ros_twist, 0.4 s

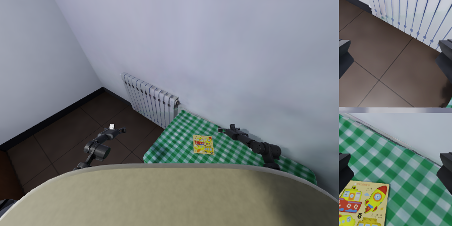R 603 -411 247, 76 1 -65, 0 -100 0, 78. L 606 412 246, 75 1 -66, 0 -100 -3, 78. Base. Camera 116 4 1010, 64 1 -77, 0 -100 -2

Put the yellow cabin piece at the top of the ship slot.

right_twist: {linear: {x: 0.000, y: 0.000, z: 0.000}, angular: {x: 0.00, y: 0.00, z: 0.00}}
right_gripper: {position: 0.078}
left_twist: {linear: {x: 0.000, y: 0.000, z: 0.000}, angular: {x: 0.00, y: 0.00, z: 0.00}}
left_gripper: {position: 0.078}
cmd_vel: {linear: {x: 0.051, y: -0.003}, angular: {z: 0.066}}
